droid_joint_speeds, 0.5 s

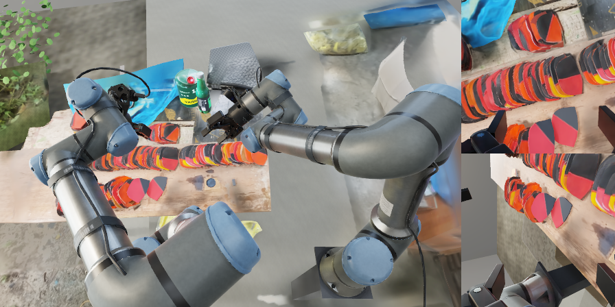R joints -50 -109 -111 -28 144 26, 399 139 227, -35 77 -54, 23 -49 -84, 88. L joints -51 -65 -125 -66 78 50, 398 393 261, 30 -2 -95, -21 -98 -5, 88. Camera -137 44 1011, 52 3 -86, 1 -100 -3

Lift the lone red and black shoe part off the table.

[0.00, 0.00, 0.00, 0.00, 0.00, 0.00, 0.00, -0.19, -0.50, -0.57, 0.76, 0.30, 0.37, 0.00]
